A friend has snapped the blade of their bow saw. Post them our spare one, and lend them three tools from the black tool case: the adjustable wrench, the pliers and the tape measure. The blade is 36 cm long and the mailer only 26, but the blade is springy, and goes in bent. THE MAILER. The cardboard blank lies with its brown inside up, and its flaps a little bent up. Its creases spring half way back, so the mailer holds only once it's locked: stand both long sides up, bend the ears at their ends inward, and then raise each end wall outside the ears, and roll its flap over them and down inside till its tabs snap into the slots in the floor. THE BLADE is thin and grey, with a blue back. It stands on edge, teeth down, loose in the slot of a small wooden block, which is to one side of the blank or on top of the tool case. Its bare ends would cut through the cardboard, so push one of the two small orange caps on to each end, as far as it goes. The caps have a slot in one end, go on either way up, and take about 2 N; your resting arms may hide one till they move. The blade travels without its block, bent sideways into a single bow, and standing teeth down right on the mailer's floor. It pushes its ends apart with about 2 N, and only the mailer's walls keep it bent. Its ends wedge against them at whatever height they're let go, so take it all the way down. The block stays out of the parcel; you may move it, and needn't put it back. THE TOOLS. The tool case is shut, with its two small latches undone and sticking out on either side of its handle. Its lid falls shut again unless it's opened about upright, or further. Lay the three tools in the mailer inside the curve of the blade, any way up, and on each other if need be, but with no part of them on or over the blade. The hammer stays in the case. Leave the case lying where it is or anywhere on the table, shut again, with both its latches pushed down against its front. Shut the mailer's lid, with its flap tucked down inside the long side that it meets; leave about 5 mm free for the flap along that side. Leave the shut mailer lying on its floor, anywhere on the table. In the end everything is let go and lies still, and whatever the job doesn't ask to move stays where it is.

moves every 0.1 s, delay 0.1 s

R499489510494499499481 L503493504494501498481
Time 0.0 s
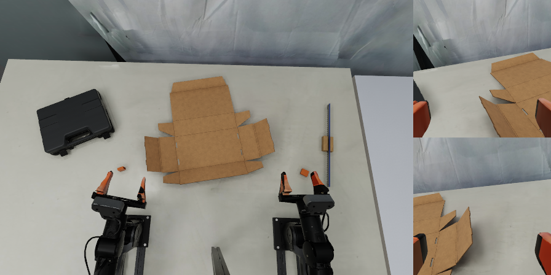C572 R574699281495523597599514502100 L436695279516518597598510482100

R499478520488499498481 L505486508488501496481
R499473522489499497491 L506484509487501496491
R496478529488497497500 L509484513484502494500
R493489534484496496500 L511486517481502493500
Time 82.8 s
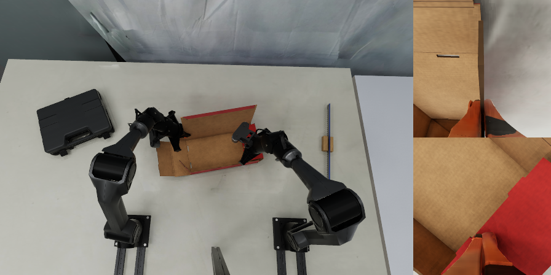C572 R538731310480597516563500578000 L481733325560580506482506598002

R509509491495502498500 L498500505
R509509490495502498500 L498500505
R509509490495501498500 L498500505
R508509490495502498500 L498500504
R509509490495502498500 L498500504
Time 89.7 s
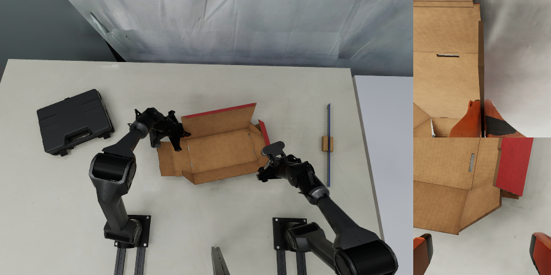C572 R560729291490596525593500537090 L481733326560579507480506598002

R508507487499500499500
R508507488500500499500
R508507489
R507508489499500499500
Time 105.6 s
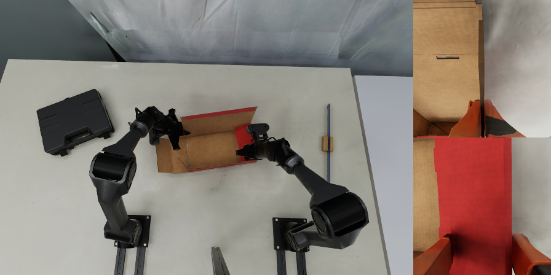C572 R542734308485597521598513512050 L480733327558581508485501599002

R509515496499501490487 L507500500495492498498
R511516496499502494489 L507500500495492498498
R509514496498503496494 L507500501495492498498
R509514496498503499487 L507501501495492498498
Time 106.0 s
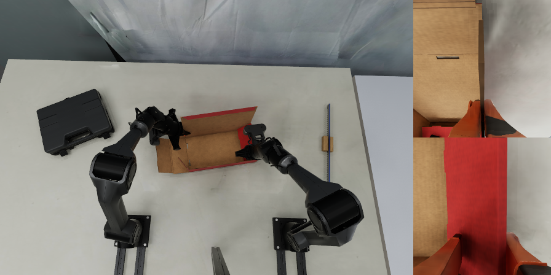C572 R544736309495598522599502514035 L480733327558581508485501599002

R511514496498503500488 L506500501495492498498
R510515495498503500494 L506500501495492498498
R508514495498502501500 L506500501496492498498
R511514495498505498487 L506500501496493498498
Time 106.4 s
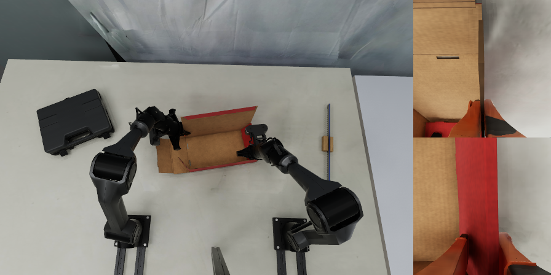C572 R546738309495597522599503512025 L481733327558581508484502599002

R513514495498507495487 L506501501496493498498
R511513494498507495492 L506500501496493498498
R507511494498505497486 L506500501496493498498
R507511494497504498486 L506501501496493498498
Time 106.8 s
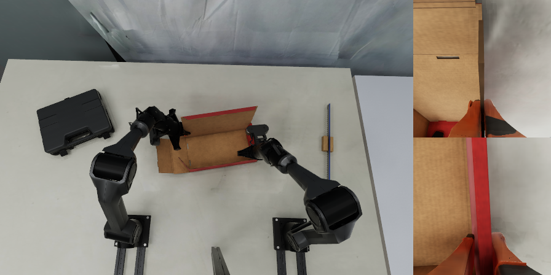C572 R548739309499597523599498511011 L481733327558581508484501599002

R506511494497505499490 L506500501496493498498
R505510494497506500492 L506500501495492498498
R505510493497507500492 L506500501495492498498
R506510493497507500492 L506500501495492498498
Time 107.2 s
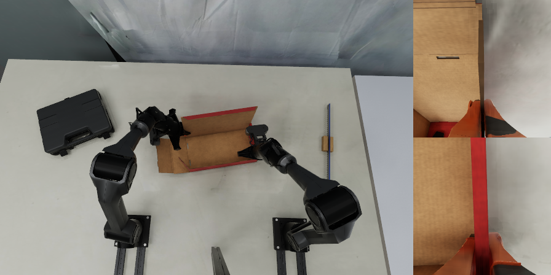C572 R548739309500597523599498512009 L481733327558581508484501599002

R506510493497507500492 L505500501495492498498
R505510494497507500492 L506500501495492498498
R505510494497507500492 L505500501495493498528
R506510493497507500492 L505500501495493498528
R506510493497507500492 L504499502497494498518
R506510494497506500493 L499495505500495498500
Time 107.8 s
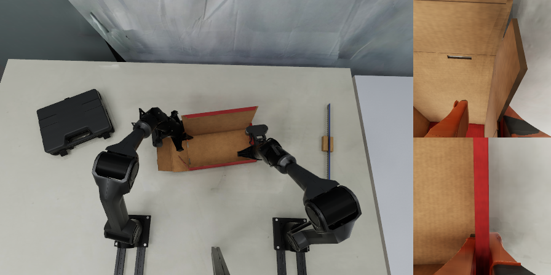C572 R548739309500597523599498512009 L483735326558581506482506598029

R506511493497506500493 L497494505500495498500
R506510494497506500493 L497494505500495498500
R506510494497506500493 L497494505500495499500
R506510494497506500493 L496494505500496499500
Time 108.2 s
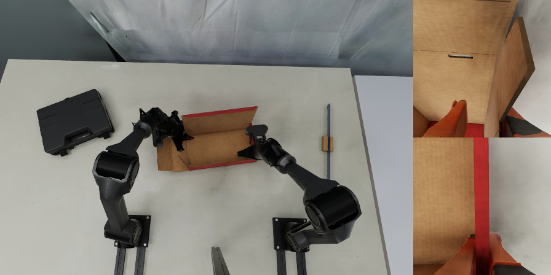C572 R548739309500597523599498512009 L483735326559581506481506598029

R506510494497506500493 L497494505500496499500
R506510493497506500493 L497494505501496499500
R506510494497506500493 L496494505501496499500
R506510494497506500493 L496494505500496499500
R506510494497506500493 L496494505500496499500
R506510494497506500493 L496494505500496499500
R506510494497506500493 L497494505501496499500
R506510494497506500493 L497494505500496499500
R506510494497506500493 L496495505501496499500
R506510494497506500493 L497495505501496499500
R506510494497506500493 L496495505501497499500
R506510494497506500493 L496495505501497499500
R506510494497506500492 L497495505501497499500
R506510494497506500493 L497495505501497499500
R506510494497506500493 L487495504502498499500
R506510494497506500493 L477496504502500499500
R506510494497506500493 L470497503503501499500
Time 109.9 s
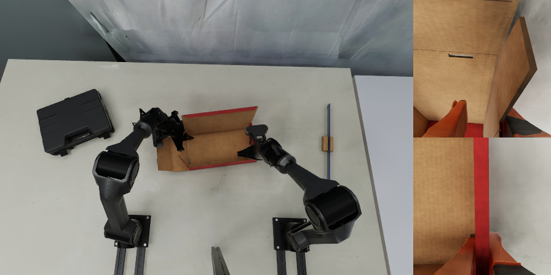C572 R548739309500597523599498512009 L483735326559581506481506598029

R506510494497506500493 L465497502503501500500
R506510494497506500493 L461497499
R506510494497505500493 L459496496
R506510493497505500493 L471495489
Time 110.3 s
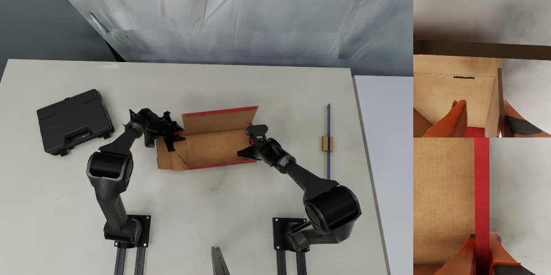C572 R548739309500597523599498511009 L472736325559580506484505599030

R506510493497505500493 L484494483
R506510493497505500493 L498493479
R506510493497505500493 L507493479503498500500
R506510493497505500493 L515494481503498500500
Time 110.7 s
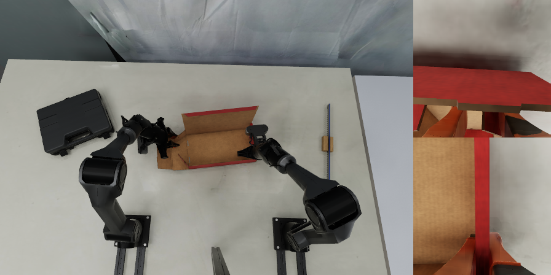C572 R547739309499597523599498510009 L470736317559580504485506599030

R506510493497505500493 L520494482503498500500
R506510493497505500493 L507483490503497499500
R506510493497505500493 L493473497503496499500
R506510493497505500493 L483466501503496499500
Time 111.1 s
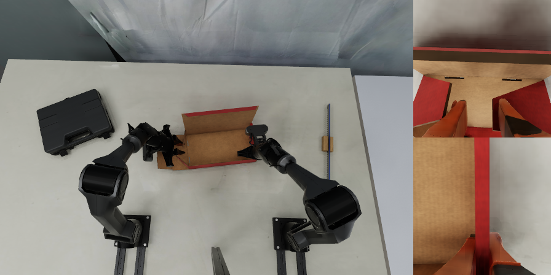C572 R547739309499597523599498510008 L475733311559580505486504599030

R506510493497504500493 L479464500501497500500
R506510493497504500493 L476473500506503503470
R506510493497504500493 L475481499511508507470
R506510493497503500493 L475487500515513509485
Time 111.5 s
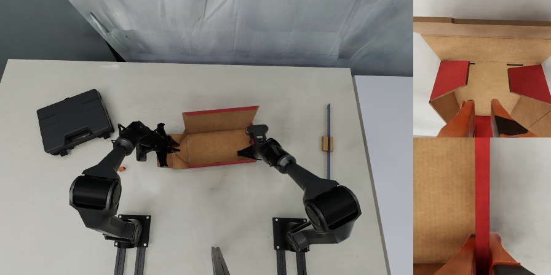C572 R547739309499597523600498510008 L470725309558581505490501600000

R506510493497503500493 L475490498516515510500
R506510493497503499493 L474493497515516510500
R506510493497503499493 L474494497515516511500
R506510493497503500493 L474494499515516511500
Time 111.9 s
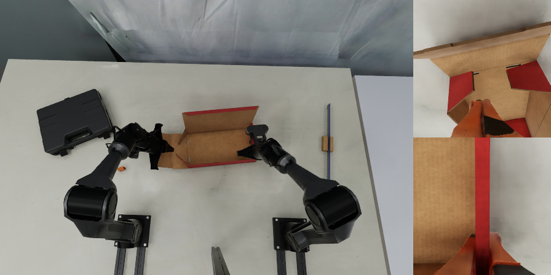C572 R547739309499597523600498510008 L465723306551586505509488599000

R506510493497503500493 L475494499516516511500
R506510493497503499493 L475495500516516511500
R506510493497503499493 L475495500515516511500
R506510493497503499493 L475496501515516511500
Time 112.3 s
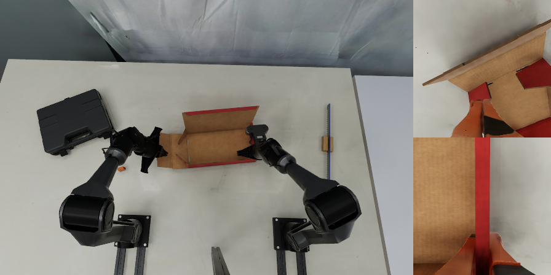C572 R547739309499597523600498509008 L459723303542590506535478591000

R506510493497503499493 L476496501514517511500
R506510493497504499493 L477497501514517511500
R507510493497504499493 L478497501514518511500
R507510493497503499493 L479498501513518511500
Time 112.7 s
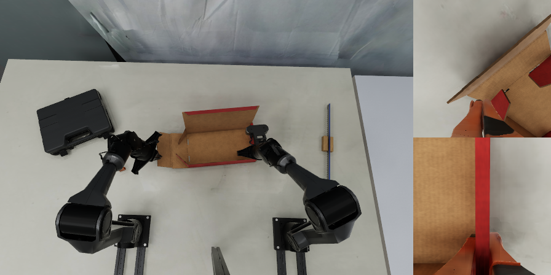C572 R547739310499597523600499509008 L454723301535593507555474580000

R507510493497503499493 L480499501512519511500
R507510493497503499493 L481500501512519510500
R507510493497503499493 L482501501512520510500
R507510493497503499493 L485502500511520510500
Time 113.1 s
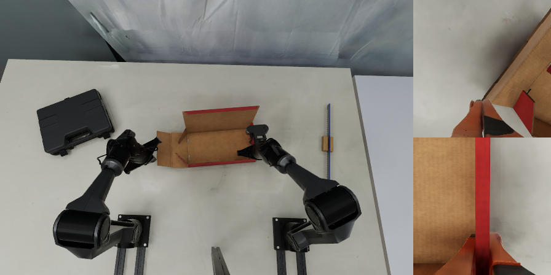C572 R547739310499597523600499508008 L449724298527596508574474562000

R507510493497503499493 L486502500510520510500
R507510493497503499493 L490500503508513507500
R507510493497503499493 L491500504508512505500
R507510493497503499493 L492500504508512505500
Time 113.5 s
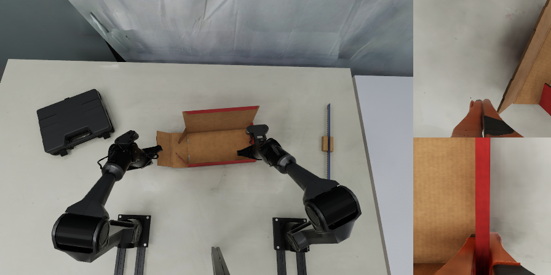C572 R547739310499597523600499508008 L445727296520598508588479542000

R507510493497502499493 L491500503508513505500
R507510493497503499493 L491500503508514506500
R506510493497502499493 L492500503508514506500
R506510493497502499493 L492500503507514506500
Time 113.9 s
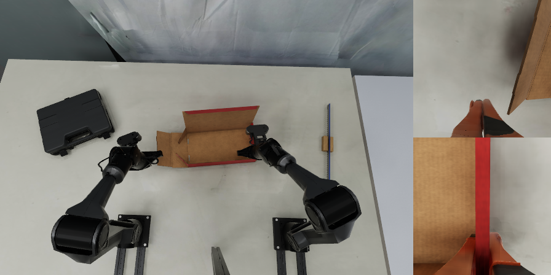C572 R547739310499597523600499508008 L444728295516598508594482528000

R507510493497502499493 L494498504506509503500
R507510493497503499493 L495497506506504501500
R507510493497502499493 L496495507506500500500
R506510493497502499493 L496495508505499500500
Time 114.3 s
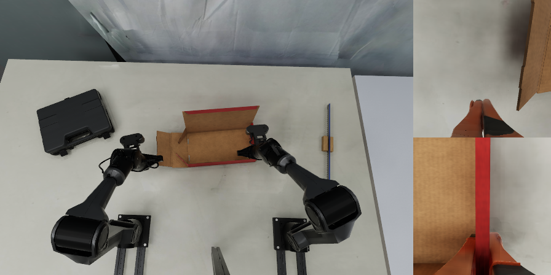C572 R547739310499597523600499508008 L443730294514599507598485517000

R506510493497502499493 L497495508505498500500
R506510493497502499493 L497495508505498500500
R507510493497502499493 L497495508505498500500
R507510493497503499493 L496495508505498500500
R507510493497502499493 L496495508505498500500
R506510493497502499493 L497495508505498500500
R506510493497502499493 L497495508505498500500
R506510493497502499493 L497495508505498499500
R507510493497502499493 L497495508505498499500
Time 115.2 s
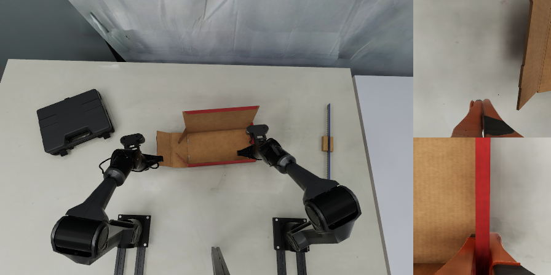C572 R547739310499597523600499508008 L443730294513599508598486515000

R507510493497502499493 L496495508505498499500
R506510493497502499493 L501498517507499500500
R506510493497502499493 L506500526508501500500
R506510493497502499493 L509502533509502499500
R507510493497502499493 L510502538510503499500
R507510493497502499493 L518497531509502499500
